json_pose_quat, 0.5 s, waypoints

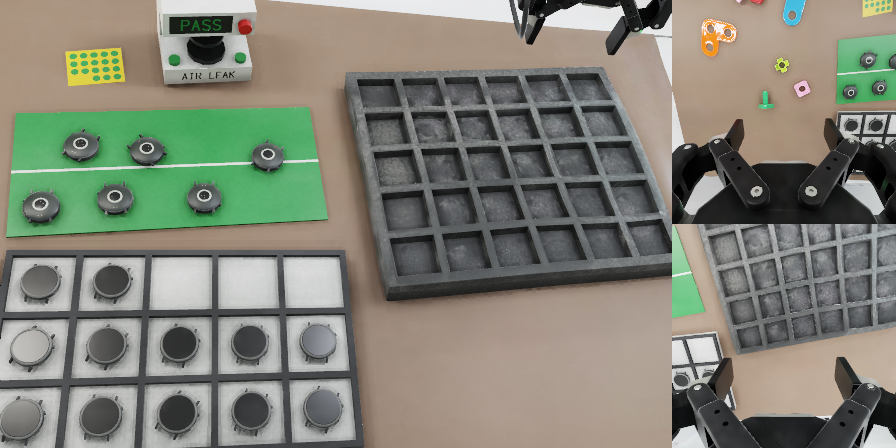R 544 -351 342, 0 0 -100, -7 -100 0, 87. L 547 449 350, 10 3 -100, 2 -100 -2, 88. Camera 3 -1 858, 51 -15 -85, -4 -99 15
{"right": {"position": [0.544, -0.351, 0.342], "rotation": [0.002, -0.999, 0.037, 0.000], "gripper": 0.087}, "left": {"position": [0.547, 0.449, 0.350], "rotation": [0.012, -0.999, -0.010, -0.048], "gripper": 0.088}}

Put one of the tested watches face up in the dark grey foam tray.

{"left": {"position": [0.546, 0.419, 0.304], "rotation": [0.012, -0.998, 0.040, -0.040], "gripper": 0.086}}
